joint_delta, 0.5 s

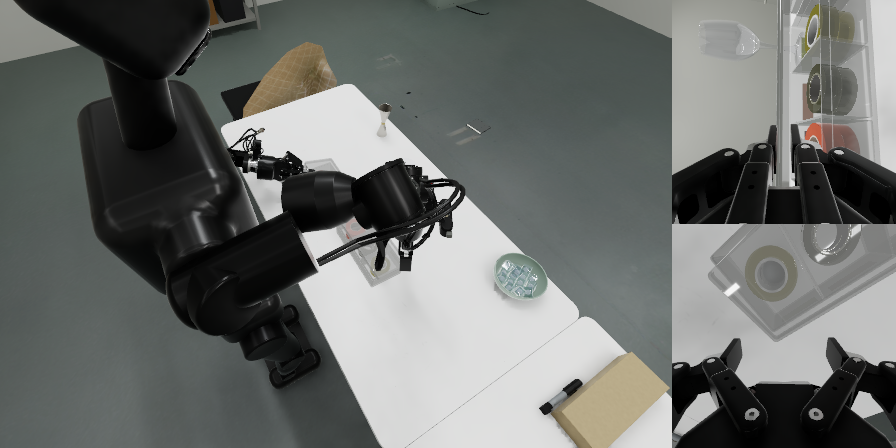R joints 100 -9 -46 67 27 8 -44, 417 -175 84, 11 -7 -99, 59 81 1, 87. L joints 10 34 -41 -88 46 2 -33, 329 202 82, 86 -47 -20, -23 0 -97, 13. Camera 49 -468 846, 28 50 -82, 88 -48 0

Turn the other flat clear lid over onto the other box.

R500500500500500500500501 L585600436389520502597508
